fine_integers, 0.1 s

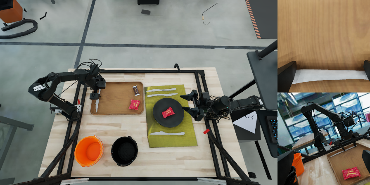R 15 -224 236, 16 98 15, 92 -10 -37, 80. L 198 310 16, 1 -19 -98, -100 2 -1, 79. Camera -254 5 919, 44 1 -90, -1 -100 -2
1490,-22437,23629,-13273,-7459,-11060,7980,19787,31043,1609,21081,-21478,2120,7880

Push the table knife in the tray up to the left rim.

1487,-22433,23618,-13276,-7464,-11059,7980,19727,32213,1625,21103,-21576,2032,7980
